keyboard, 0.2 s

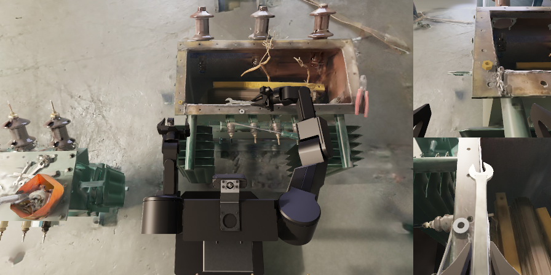R 208 1105 533, -83 55 6, 8 1 100, 18. L -164 1103 442, 2 36 93, 100 -1 -2, 99. Camera 1350, -1 95 31, 100 2 0

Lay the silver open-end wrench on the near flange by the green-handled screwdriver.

R> d21 f1 s5 q2 l1 x18
